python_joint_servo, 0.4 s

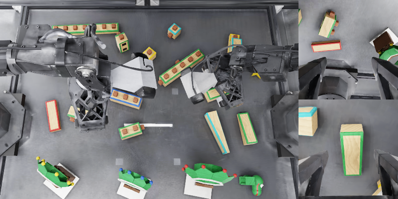R joints -19 -2 40 -2 52 -38, 95 -195 66, 0 -1 -100, 93 36 0, 56. L joints 1 3 -4 -4 100 -8, -5 124 249, -8 18 -98, -99 -16 5, 56. Camera -156 -1 806, 29 0 -96, 0 -100 0
right.servo_j([-0.331, -0.039, 0.702, -0.034, 0.908, -0.670])
right.gripper.move(0.056)
left.servo_j([0.021, 0.055, -0.062, -0.067, 1.753, -0.138])
left.gripper.move(0.056)

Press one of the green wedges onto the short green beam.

right.servo_j([-0.342, 0.066, 0.775, -0.053, 0.725, -0.669])
left.gripper.move(0.057)
